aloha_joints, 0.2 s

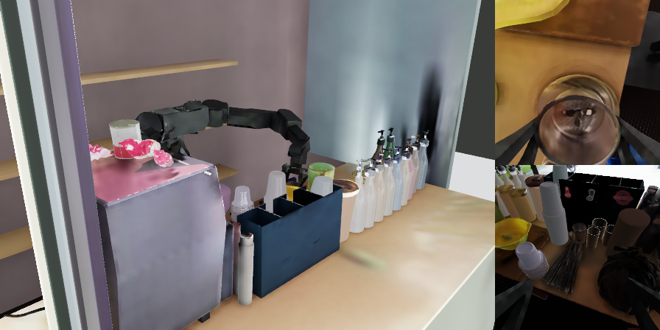R joints -32 44 -8 -131 -59 -13 88, 510 -290 288, 84 31 -44, 34 -94 0, 99. L joints 78 -50 -87 75 71 -53 -60, 592 266 45, 6 -26 -96, -99 -17 -1, 73. Torso joints 13. Base. Camera 1780 -1180 829, -67 66 -34, 70 72 0
[1.355, -0.867, -1.522, 1.314, 1.244, -0.931, -1.040, 0.73, -0.551, 0.762, -0.140, -2.284, -1.022, -0.234, 1.531, 0.99, 0.013, 0.000, 0.000, 0.000]

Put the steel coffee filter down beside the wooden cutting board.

[1.335, -0.867, -1.522, 1.314, 1.230, -0.930, -1.035, 0.88, -0.551, 0.762, -0.140, -2.284, -1.022, -0.234, 1.531, 0.99, 0.013, 0.000, 0.000, -0.001]
